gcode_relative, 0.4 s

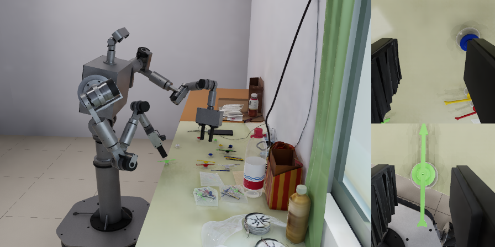R 235 -110 64, 41 17 -90, 37 -93 0, 35. L 450 56 88, -11 -24 -97, 91 -42 0, 42. Camera 525 -1777 843, -10 93 -34, 99 10 0

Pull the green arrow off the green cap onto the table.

T1 G91 G1 X-7.8 Y1.9 Z-11.8 A-0.1 B0.0 C-0.2 S34.4
T2 G91 G1 X-3.7 Y5.6 Z2.9 A-0.1 B0.0 C-0.3 S42.3
